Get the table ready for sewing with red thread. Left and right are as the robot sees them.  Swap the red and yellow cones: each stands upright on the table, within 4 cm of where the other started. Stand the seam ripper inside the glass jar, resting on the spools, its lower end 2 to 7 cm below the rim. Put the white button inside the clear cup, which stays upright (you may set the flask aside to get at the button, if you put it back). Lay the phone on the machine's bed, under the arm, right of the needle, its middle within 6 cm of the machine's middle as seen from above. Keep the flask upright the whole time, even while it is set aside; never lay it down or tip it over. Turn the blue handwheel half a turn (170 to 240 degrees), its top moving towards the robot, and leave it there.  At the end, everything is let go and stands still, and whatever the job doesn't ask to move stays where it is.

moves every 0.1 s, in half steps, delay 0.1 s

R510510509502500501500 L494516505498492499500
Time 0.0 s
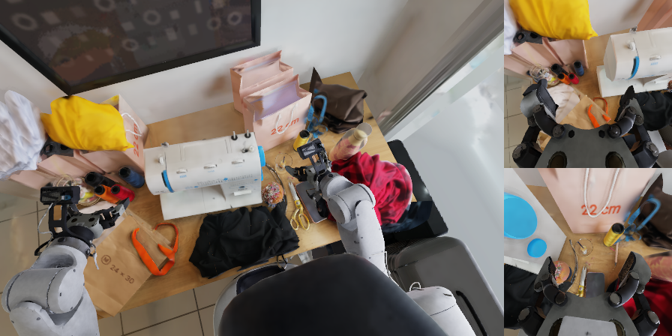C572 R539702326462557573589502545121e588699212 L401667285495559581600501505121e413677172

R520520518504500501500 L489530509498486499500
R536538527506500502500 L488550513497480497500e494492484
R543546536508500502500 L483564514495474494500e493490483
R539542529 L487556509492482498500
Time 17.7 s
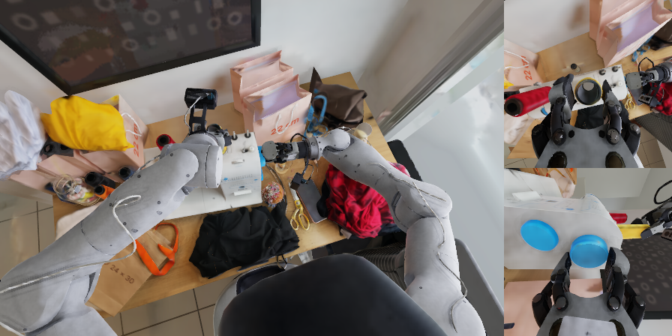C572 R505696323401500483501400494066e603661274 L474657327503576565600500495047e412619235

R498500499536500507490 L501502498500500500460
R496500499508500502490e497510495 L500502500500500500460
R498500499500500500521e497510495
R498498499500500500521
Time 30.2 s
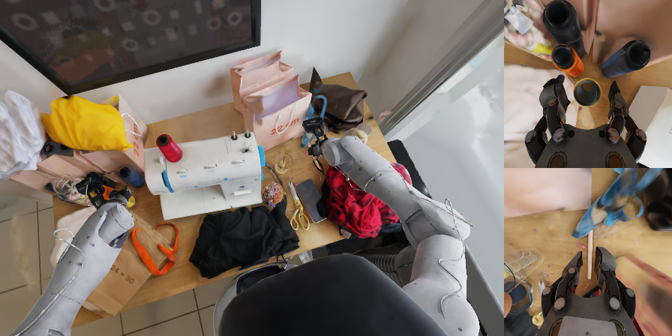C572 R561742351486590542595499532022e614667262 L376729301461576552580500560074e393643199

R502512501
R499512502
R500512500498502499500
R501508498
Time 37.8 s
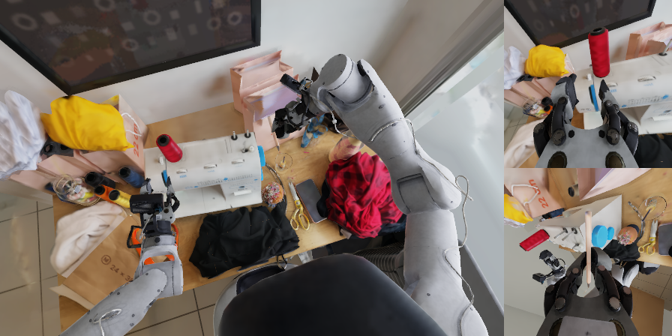C572 R511670335439579492579560486007e598645282 L437667298485509599597521512038e390640183

R461470505498502508494 L540484512509506505500
R447468503494504513494 L551476517512510510500
R432462498491502516494 L565470520516512509500
R452474498495500511494 L542480515510508507500
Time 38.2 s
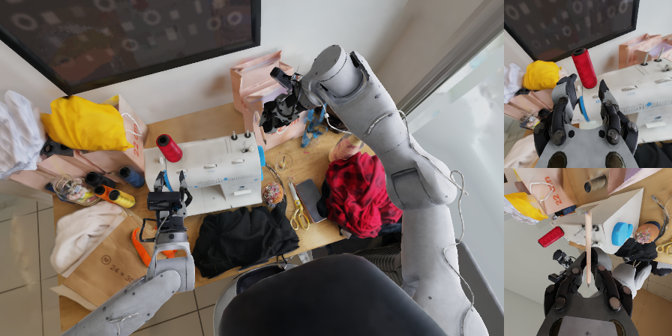C572 R500662335432572489573566481007e592641285 L448660302492498600596527508037e393648188

R449484495495502509494e479486506 L541484510508508507500
R435482493492504512494e477484508 L547476510514508510500e518538516
R428486491492502512494 L557472511516510511500e525548516
R454490492495502509494 L531488507507506504500
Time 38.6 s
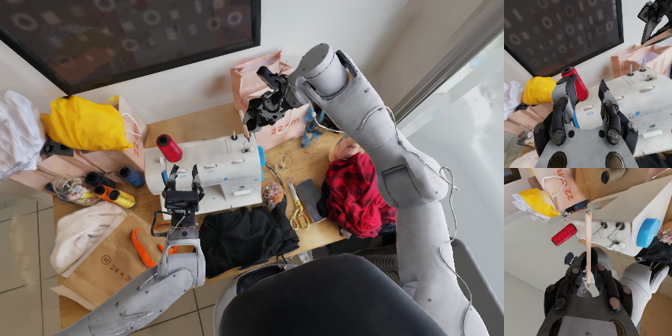C572 R489659334426566487567571476007e586641286 L458655304499488599594533505037e395653192

R451494489495502511494 L523492507507504504500
R439500488492502512494 L525488508512506508500
R422498481489502516494 L533488508512508508500e521538498
R448500484493500510494 L519494506507504506500e521540487
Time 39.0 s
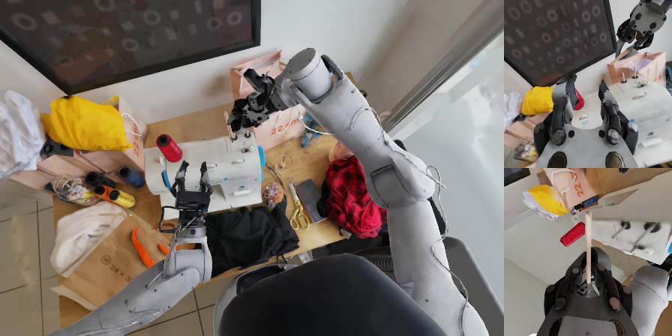C572 R479658333421559486560574471007e581642286 L463653305504482598593537503037e398657194

R450502485493500508494 L506498516504500501500
R443498487493502510494 L505494525504502501500
R437500481492500512494 L506492527
R462500488495500509494 L503492518e517526499
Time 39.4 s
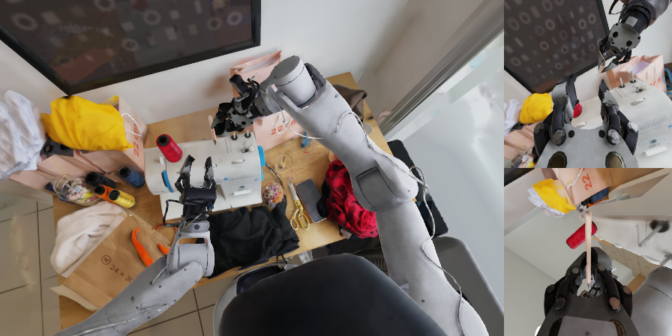C572 R469659330417553484555576466007e575645286 L465652308506479598592539502037e401663194

R473498492498500508494e496494501 L502494521e523532499
R475496494500500506494e499490502 L498498527
R480502498501502502494 L500496527
R482496499 L501496523
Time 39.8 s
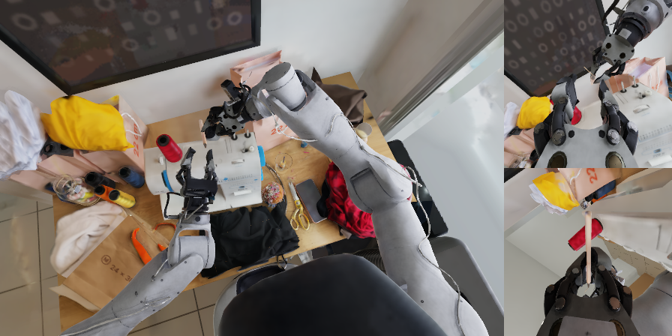C572 R463659329414549484551578463007e572646285 L466650313507479597592539502037e405667196

R487496496 L501496519e515516505
R492496498 L499496516e516518501
R498496501e509482505 L498498514
R498496501e513478506 L498500512
